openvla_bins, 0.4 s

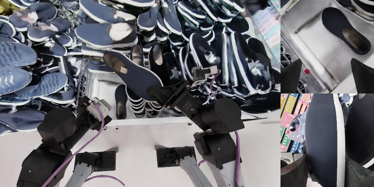R 40 -15 387, -71 -66 23, 33 -2 94, 43. L -172 61 492, 35 -52 78, 71 69 13, 71. Camera 764, 3 -35 -94

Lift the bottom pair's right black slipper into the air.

144 120 129 114 115 196 80 135 120 205 80 132 52 211
